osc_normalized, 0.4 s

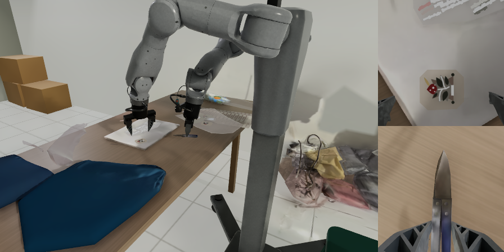R 323 86 61, 15 9 -99, 47 -88 -1, 16. L 512 186 56, 17 -8 -98, -40 -92 0, 81. Camera -215 884 510, 51 -77 -39, -83 -55 1

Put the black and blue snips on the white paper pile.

[0.258, -0.121, 0.007, 0.004, 0.000, 0.222, 1.00, -0.061, 0.026, 0.107, -0.004, 0.007, -0.021, -0.99]
